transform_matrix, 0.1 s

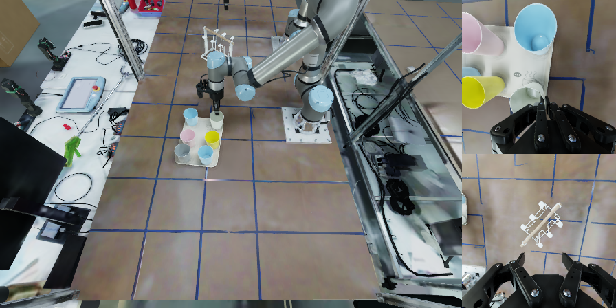R 475 -219 317, -5 8 -100, 6 -99 -9, 84. L 509 359 73, 0 12 -99, 1 -99 -12, 4. Camera 456 1067 910, -3 -48 -88, -100 -1 4
right matrix: 0.997 0.058 -0.050 0.475 0.062 -0.995 0.083 -0.219 -0.045 -0.086 -0.995 0.317; gripper: 0.084
left matrix: 1.000 0.012 0.001 0.509 0.012 -0.993 0.120 0.359 0.002 -0.120 -0.993 0.073; gripper: 0.004

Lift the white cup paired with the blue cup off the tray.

right matrix: 0.968 0.245 0.049 0.484 0.231 -0.953 0.196 -0.192 0.095 -0.178 -0.979 0.318
left matrix: 1.000 0.012 0.000 0.509 0.012 -0.996 0.093 0.352 0.002 -0.093 -0.996 0.115; gripper: 0.000
